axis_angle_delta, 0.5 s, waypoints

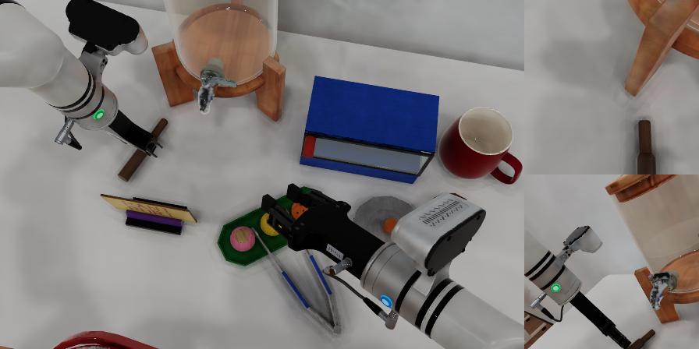R 329 -29 174, 55 75 -35, 59 -66 -47, 36. L 438 202 60, 17 -10 -98, -37 -93 3, 37. Camera 115 -27 754, 39 5 -92, 12 -99 0

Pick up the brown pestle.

right rotation: -0.57 -0.77 0.30 0.2; gripper: 3.6
left position: 0.4 0.6 -2.2; rotation: 0.88 0.22 -0.43 2.4; gripper: 3.8
